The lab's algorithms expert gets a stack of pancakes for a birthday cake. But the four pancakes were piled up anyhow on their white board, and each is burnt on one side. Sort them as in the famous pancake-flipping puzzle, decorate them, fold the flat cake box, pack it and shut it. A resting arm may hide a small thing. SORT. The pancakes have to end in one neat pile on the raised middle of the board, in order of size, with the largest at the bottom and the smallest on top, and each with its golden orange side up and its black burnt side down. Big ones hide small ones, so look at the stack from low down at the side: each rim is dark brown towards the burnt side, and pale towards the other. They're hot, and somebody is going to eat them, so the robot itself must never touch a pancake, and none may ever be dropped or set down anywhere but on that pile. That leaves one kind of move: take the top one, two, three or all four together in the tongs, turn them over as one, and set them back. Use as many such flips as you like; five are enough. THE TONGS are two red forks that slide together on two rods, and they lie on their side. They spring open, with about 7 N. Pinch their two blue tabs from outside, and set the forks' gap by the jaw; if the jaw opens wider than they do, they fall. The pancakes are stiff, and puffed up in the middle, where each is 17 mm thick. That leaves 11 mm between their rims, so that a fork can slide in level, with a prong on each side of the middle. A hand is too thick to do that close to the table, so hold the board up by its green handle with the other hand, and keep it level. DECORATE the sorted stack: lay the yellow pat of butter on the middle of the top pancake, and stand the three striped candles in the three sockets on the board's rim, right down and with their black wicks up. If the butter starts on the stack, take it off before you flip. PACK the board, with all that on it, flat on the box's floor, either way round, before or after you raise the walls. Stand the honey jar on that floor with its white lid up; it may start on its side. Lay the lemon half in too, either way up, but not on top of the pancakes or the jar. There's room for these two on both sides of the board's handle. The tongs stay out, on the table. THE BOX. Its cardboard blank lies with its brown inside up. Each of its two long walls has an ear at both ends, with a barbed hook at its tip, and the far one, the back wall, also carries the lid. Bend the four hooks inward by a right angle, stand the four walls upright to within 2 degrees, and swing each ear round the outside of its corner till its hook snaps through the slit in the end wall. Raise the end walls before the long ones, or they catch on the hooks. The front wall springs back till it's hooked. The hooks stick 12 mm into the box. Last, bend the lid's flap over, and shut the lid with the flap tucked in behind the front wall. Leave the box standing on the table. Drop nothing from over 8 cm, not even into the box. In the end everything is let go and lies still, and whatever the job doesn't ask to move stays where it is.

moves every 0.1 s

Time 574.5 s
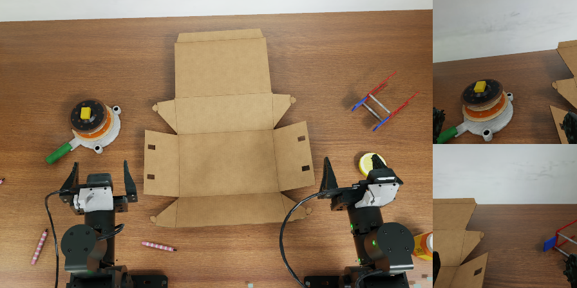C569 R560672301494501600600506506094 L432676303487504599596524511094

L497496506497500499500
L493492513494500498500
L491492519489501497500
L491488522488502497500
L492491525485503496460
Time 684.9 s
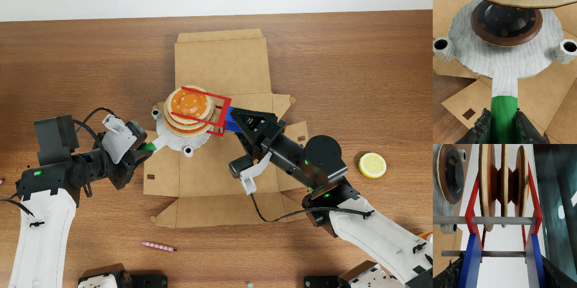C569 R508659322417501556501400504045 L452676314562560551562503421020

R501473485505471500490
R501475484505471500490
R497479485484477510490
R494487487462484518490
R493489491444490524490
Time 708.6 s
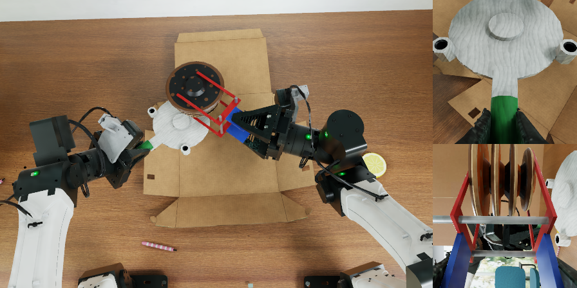C569 R508653316406502534504600506061 L451676315561559553563504422020

R503502503561507480490 L504501498
R501502499569504476490 L504501497
R500502497573502474490 L504501497
R500502496575502473490 L504501497
R500502496576502473490 L504501497
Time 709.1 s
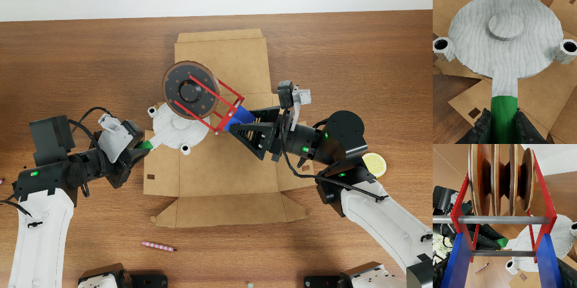C569 R508655317407498537529559576061 L451676315561559553563504422020

R500502496576502473490 L504501498
R499502496576502472490 L504501498
R499501496577501472490 L503501498
R499501496577501472490 L503501498
R499501495576501473490 L503501498
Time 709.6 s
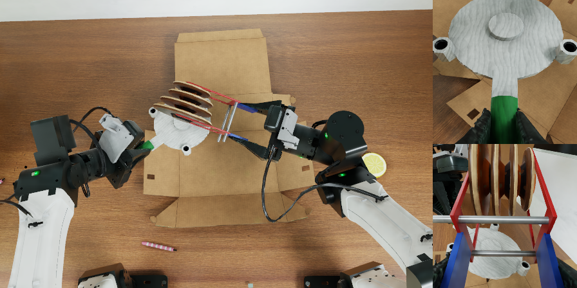C569 R509655319406497533532465588061 L451676315562559552562504422020

R499501495576501473490 L502501498
R499501495575501473490 L502501498
R499501495576501473490 L502501498
R499501495576501473490 L502501498
R497502497555507480490 L502501498
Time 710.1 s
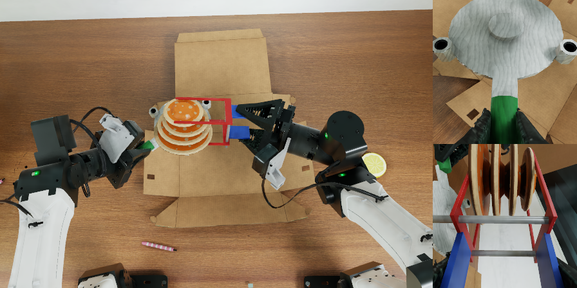C569 R509655320405499530508403522061 L452676315562559552562504422020

R495503498534513489490 L502501498
R495507501517518496490 L501501498
R497508505508522499490
R499512508503523500490
R501512510502522500490
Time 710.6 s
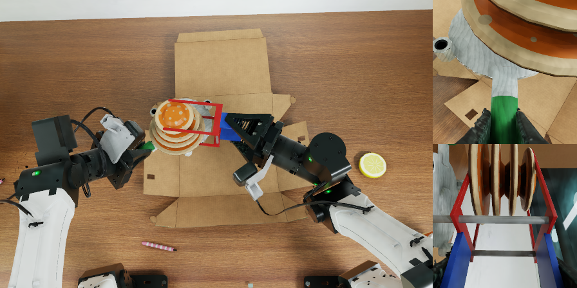C569 R504657318411497545503400499061 L452676314562559551562503422020

R503512510501520500490
R504512509499516499490
R504515507498513499490
R504514504499511500490
R503517502498509500490
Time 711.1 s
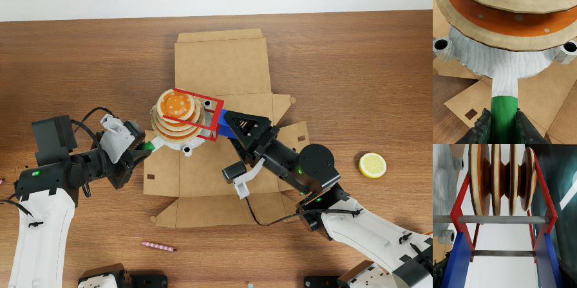C569 R504660320418496558503400496061 L452676314562559551562503422020

R502517501498508500490
R502512500498506500490
R502509499498505500490
R505507500498504500490
R506507500497503501490
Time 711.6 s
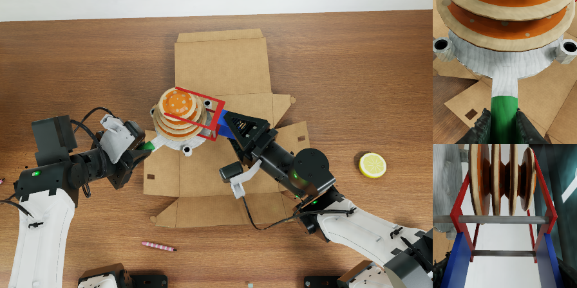C569 R504662320421496562502400496061 L452676314562559552562503422020

R505507499497502501490
R504507499497502501490
R503506498497502501490
R503506498497502501490
R504506498497502501490
R504506499497502501490
R504506498497502501490
R503506498497502501490
R503506498497502501490
R504506498497502501490
R504506499497502501490
R504506498497502501490
R504506498497502501490
R501509500497501500490 L499501500
R500511502497500498490 L498501500500499500490
R499511502497500498490 L498501500
R499508501 L498502500
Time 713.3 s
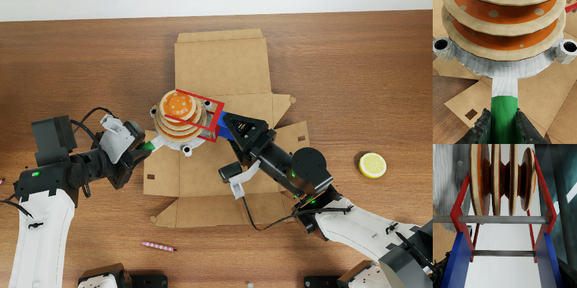C569 R503665321421499562501400499061 L452675314562559552562503422020

R499508501498500499490 L498502501
R498508500497500499490 L498502500
R498505499 L498502500
R499502499 L498502501
L498502501
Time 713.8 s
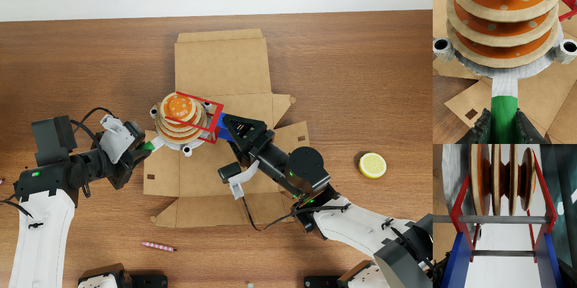C569 R503667321421501562499400501061 L452675314562559552562503422020

R501501501 L498502501
R502502501 L498502501
L498502500
L498502500
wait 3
R500500500
hold
R500500499500500500514
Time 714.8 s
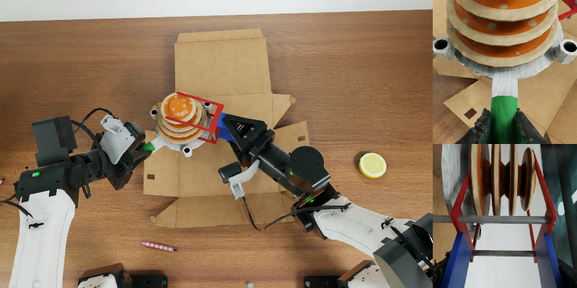C569 R503667321421501562499400501064 L452676314562559551562503422020

R500500499500500500508
hold
hold
hold
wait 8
L496500502500498500490
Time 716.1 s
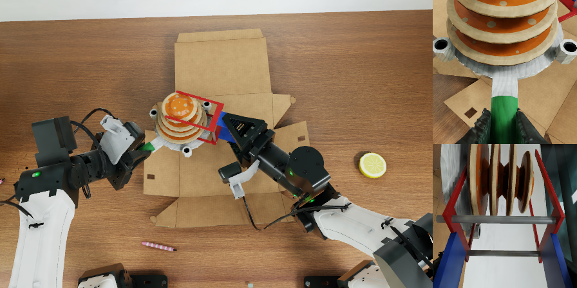C569 R503667321421501562499400501071 L452676314562559552563503422020

L491500503500496500490
L484500503500493500490
L480500503499492500490
L477501503499491500490
L478500502500491500490
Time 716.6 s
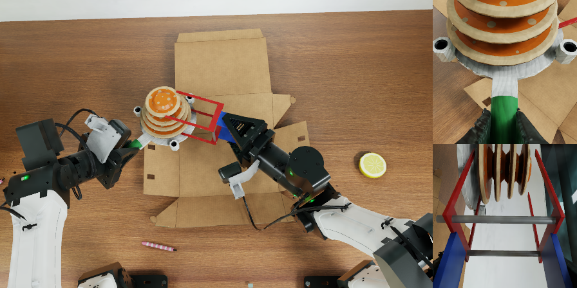C569 R503667321421501562499400501071 L444676315556559558571503429020

L485500501499494500490
L488500500499495500490
L489500500500495500490
L488500500499495500490
L490501500499496500490
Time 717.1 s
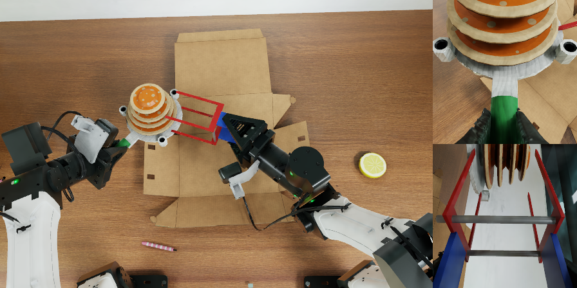C569 R503667321421501562499400501071 L438676315551559563576503435020

L494500500
L494500500500497500490
L493500500500497500490
L491500499499496500490
L494501499
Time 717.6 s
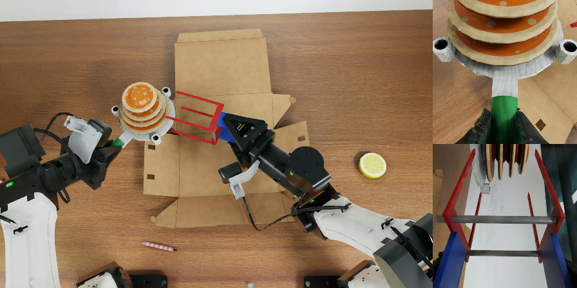C569 R503667321421501562499400501071 L435676315548559565579503438020

L497500499
hold
hold
hold
hold
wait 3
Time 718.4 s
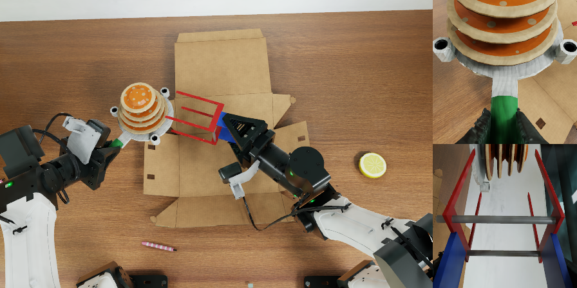C569 R503667321421501562499400501071 L435676315548559565579503439020

hold
hold
R512501491499501501500
R523502481 L499499501
R522500483 L499498502
R523491495498506507500 L499498501
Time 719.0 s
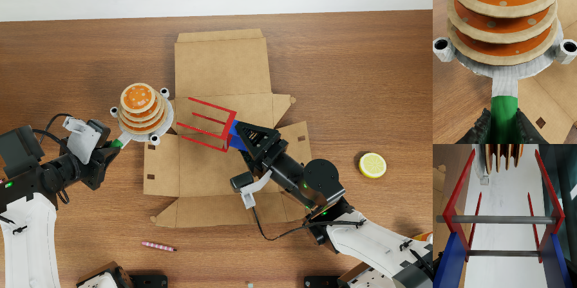C569 R510667316423500564501400501071 L435676315548560564579503439020

R525484505496510513500 L499498502
R530482511496515517500 L499498501
R533480515496518520500 L500499501
R535487517494519520500
R537491519493520521500
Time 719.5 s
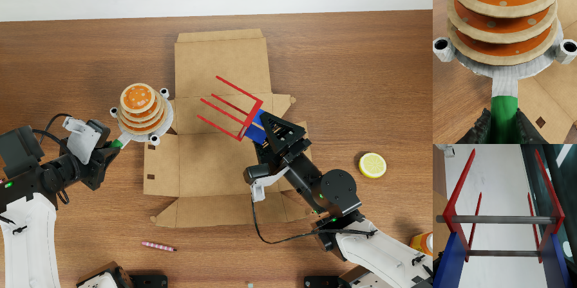C569 R519661318436486576522402501071 L435676315548560564579502439020

R538492519494521522500
R539495519494521522500
R539501520493522521500 L509501501501505500490
R539505520492522521500 L518504500502510499490
R539503520493521522500 L526504502503515500490
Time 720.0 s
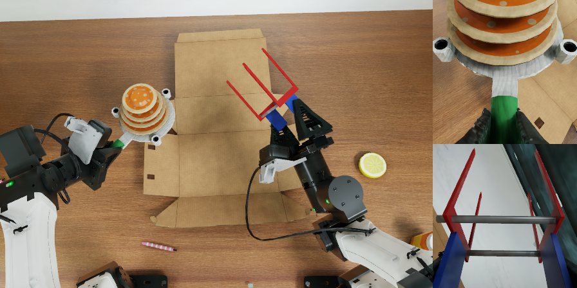C569 R530657323461476589547412496071 L437677315549560563578502437020

R540501519494521523500 L533503505504520500490
R539500519496521523500 L540504505504524500490
R539498519497521524500 L543503507505527500490
R539501520497521523500 L546502507507529500490
R539500519498521524500 L547504506507529499490
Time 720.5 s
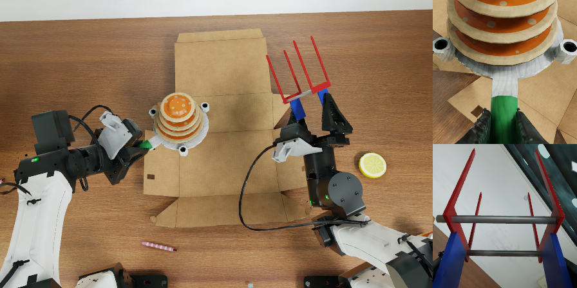C569 R542660327491476597566426488071 L451681317565561546556502417020

R527498514500515518500 L534501503506521498490
R527503514499515517500 L533502502505521498490
R529508516498517518500 L538503502504523498490
R523506514498514514500 L533502501504520498490
R525508513498515515500 L535504499503521497490
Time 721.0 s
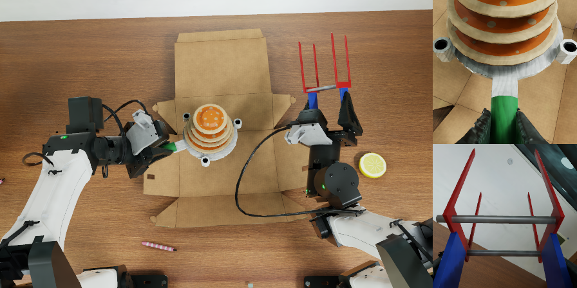C569 R550663331513480597576439477071 L463685319574560529534502406020

R529510514499516517500 L539504500503523497490
R523508512499513514500 L533503500503519497490
R525511512499514516500 L531508499504519496490
R527512513500516518500 L533512500504520496490
R531517515500518520500 L531524497502519496490
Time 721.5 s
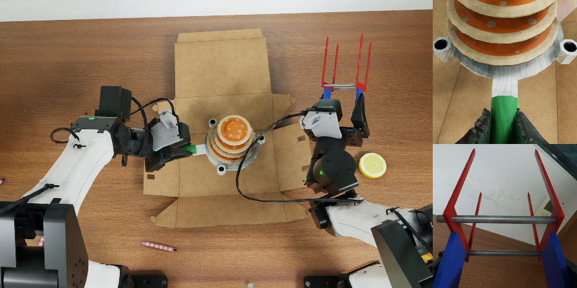C569 R558668334533488594581452466071 L474691321579560511512502401020

R532519514500519520500 L524532492501515497490
R525513511501515516500 L515524491501510497490
R525514511502515517500 L510526488499507497490
R528519513501517518500 L508529489499505496490
R532526514501519520500 L507530489498504496490
